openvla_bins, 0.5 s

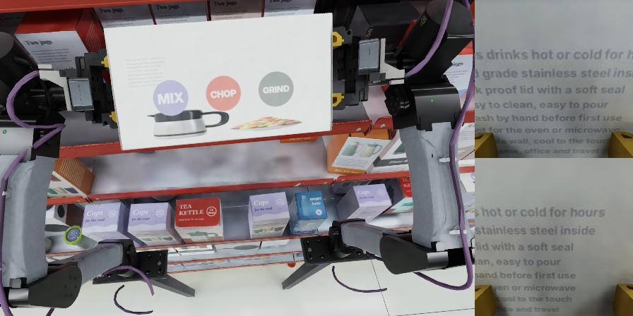R 114 -139 438, -100 8 -3, -7 -98 -21, 68. L -156 -113 442, 100 -6 1, 5 98 18, 65. Camera 840, -2 -51 -86

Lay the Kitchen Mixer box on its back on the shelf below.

130 134 122 63 135 126 186 126 132 127 62 128 127 182
